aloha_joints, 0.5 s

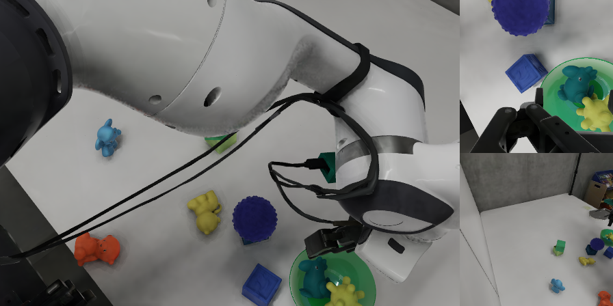R joints 12 49 -42 -97 46 112 73, 567 -191 165, -16 28 -95, 83 -49 -28, 70. Camera 283 -246 831, 38 38 -84, 71 -70 0
[0.216, 0.862, -0.729, -1.691, 0.797, 1.952, 1.281, 0.80]

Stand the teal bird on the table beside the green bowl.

[0.196, 0.918, -0.742, -1.642, 0.796, 1.972, 1.326, 0.80]
